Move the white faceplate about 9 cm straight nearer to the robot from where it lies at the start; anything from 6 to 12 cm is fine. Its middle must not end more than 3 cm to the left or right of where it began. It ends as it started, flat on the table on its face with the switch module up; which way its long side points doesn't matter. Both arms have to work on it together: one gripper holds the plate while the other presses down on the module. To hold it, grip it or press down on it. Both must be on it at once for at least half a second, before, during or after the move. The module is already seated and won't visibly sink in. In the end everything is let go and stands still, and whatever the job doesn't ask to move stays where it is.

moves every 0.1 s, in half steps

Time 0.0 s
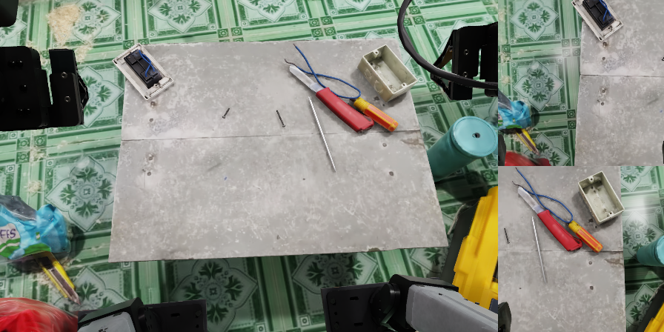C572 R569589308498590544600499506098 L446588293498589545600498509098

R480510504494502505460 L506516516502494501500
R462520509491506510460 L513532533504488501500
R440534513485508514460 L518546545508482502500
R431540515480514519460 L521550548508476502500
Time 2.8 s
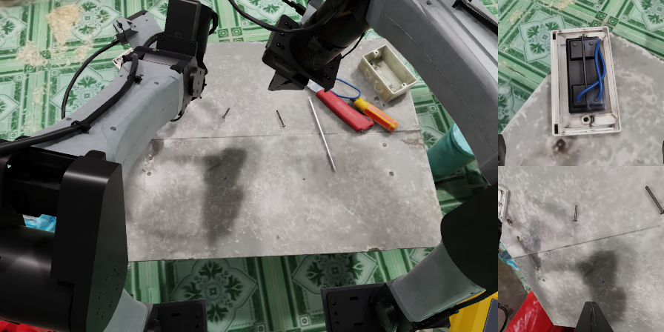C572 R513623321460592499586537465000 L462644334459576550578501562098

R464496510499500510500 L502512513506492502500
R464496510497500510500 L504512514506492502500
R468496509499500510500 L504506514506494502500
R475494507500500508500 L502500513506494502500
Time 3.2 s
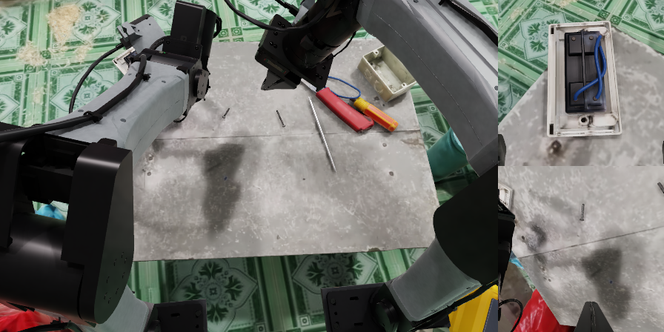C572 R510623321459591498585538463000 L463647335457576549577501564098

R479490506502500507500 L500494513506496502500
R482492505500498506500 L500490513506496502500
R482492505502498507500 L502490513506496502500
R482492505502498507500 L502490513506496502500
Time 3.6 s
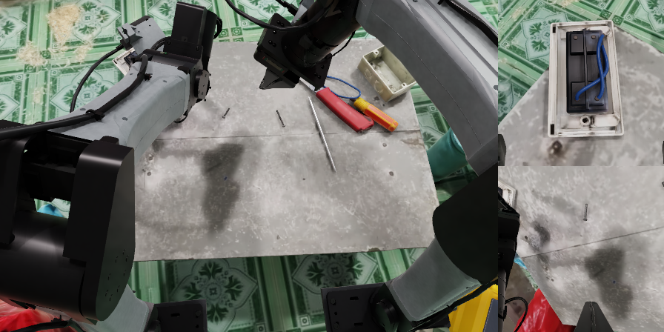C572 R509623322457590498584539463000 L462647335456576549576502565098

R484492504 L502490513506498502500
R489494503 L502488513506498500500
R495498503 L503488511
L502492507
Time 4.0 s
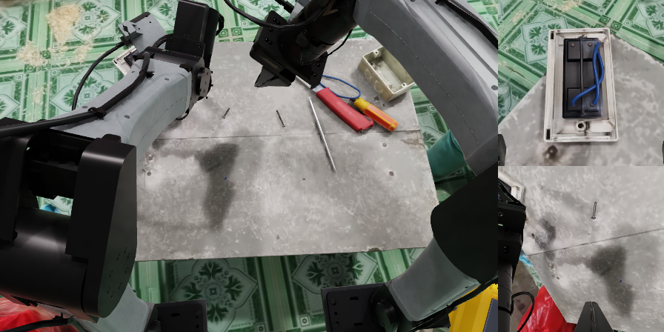C572 R508622322456590498584541464000 L463646336456574550575501566098

hold
hold
hold
L492526500
L485546502
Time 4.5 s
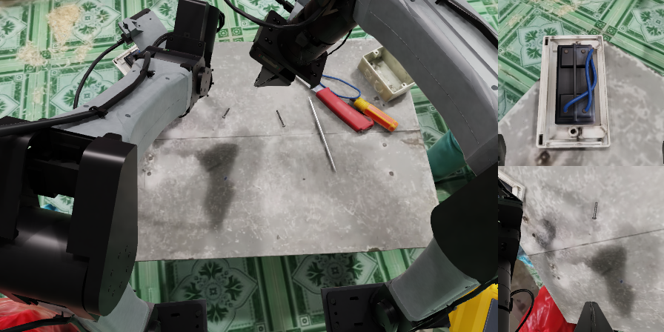C572 R508622322455589499584541464000 L463646339456572554575497566098

L478562491
L478574477487500502500
L476570474484500504500
L480560477487500502500
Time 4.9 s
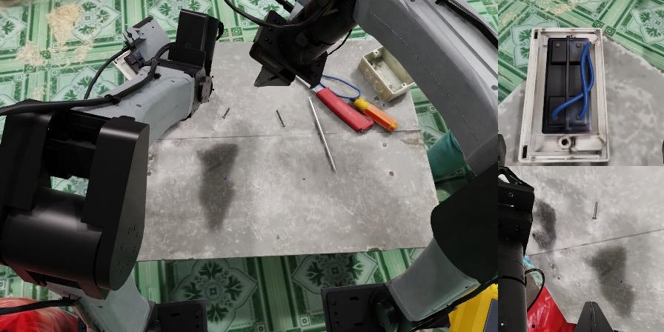C572 R508622322455589499584541464000 L463653340456572554575496566098

L482548478489502503500
L482544476489502503500
L483542474489502503500
L483544474489502503500
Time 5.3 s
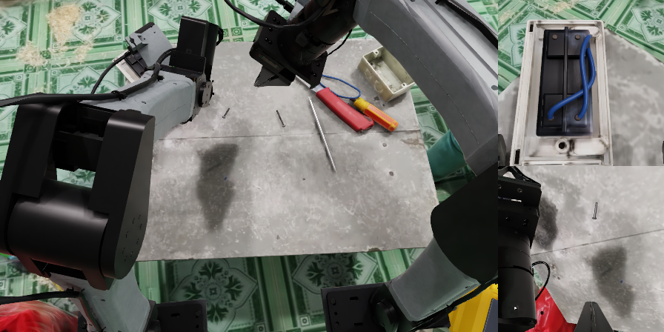C572 R508622322455589499584541464000 L462655340456572554575496566098

L483540474487500502500
L483540474487500502500
L484540476489500501500
L484538476489500501500
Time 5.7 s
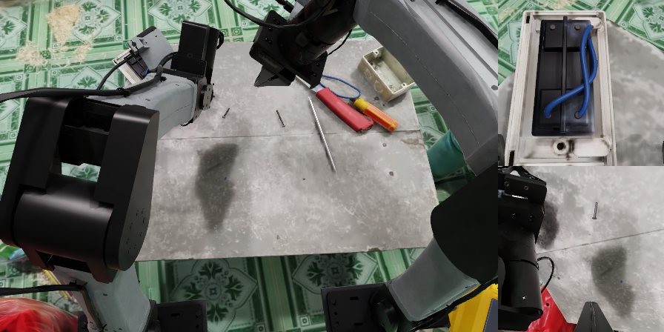C572 R508622322455589499584541464000 L462658340456572554575497566098

L483534474489500501500
L483530474489500501500
L483526474489500501500
L482526476489500501500
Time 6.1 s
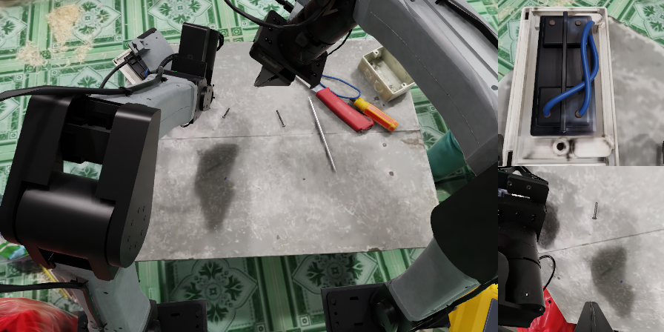C572 R508622322455589499584541464000 L462659340456572554575497566098

L484526476489500501500
L489520480491502502500
L494518484494502500500
L496518484494502500500
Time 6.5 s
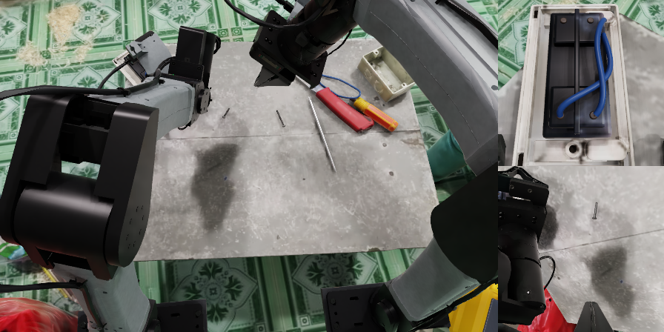C572 R508622322455589499584541464000 L461660339455572553575498566098

L496516484492502498500
L498518485492502498500
L498516485492502498500
L498516485492502498460
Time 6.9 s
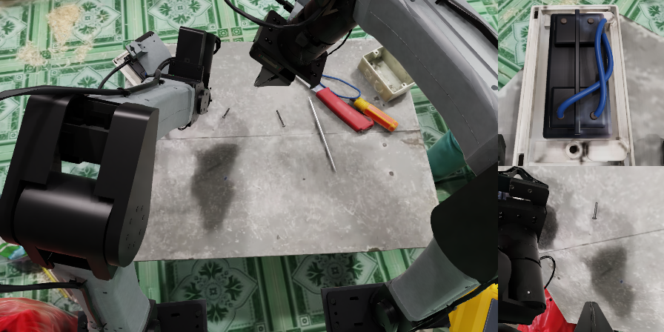C572 R508622322455589499584541464000 L461660339455572553575498566098

L498516485492502498460
L500516485492502498460
L502516486492502498460
L502516486492502498460
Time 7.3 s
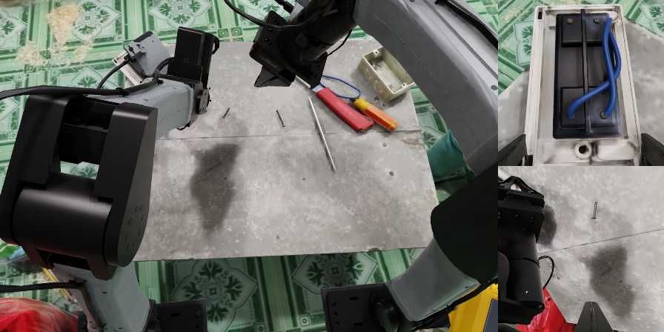C572 R508622322455590499584541464000 L460660339454571553575499567068

L502516486492502498460
R491500503 L500498487492506498490
R479502506 L497478491492508498490
R463502512498500501500 L496468484492514498490
R451500518 L498460479494520498490
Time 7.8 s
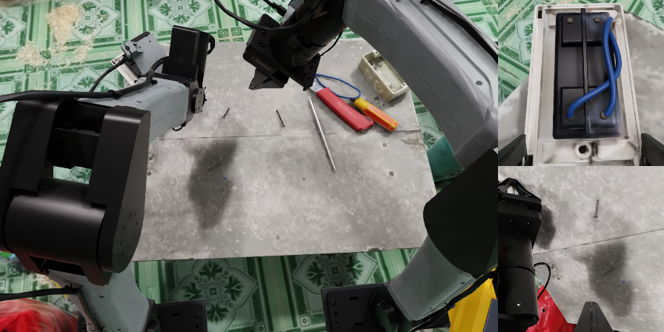C572 R505625322456590496584540463000 L459659337456574551577501564068

R444494525501502504500 L501464477499528498490
R445490523501504504500 L504468478502532499490
R443490522503504505500 L506470481504538499490
R442492524502504507500 L506470481504542499490
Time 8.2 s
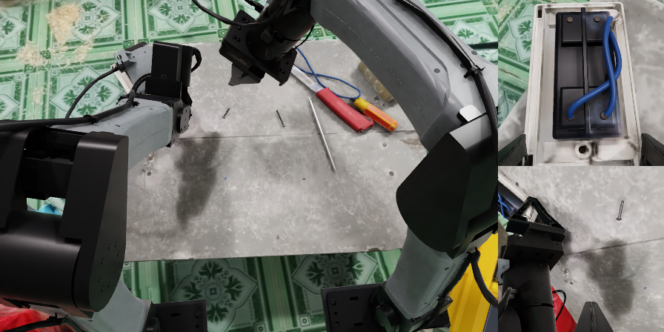C572 R496626325455589495584540462000 L457659331464575555585501553068

R443496522500504506500 L506468481504546499490
R443498522500504506500 L508468480504548499490
R442498520500502506500 L510470480504552499490
R440498519500502506500 L510470480506554500490
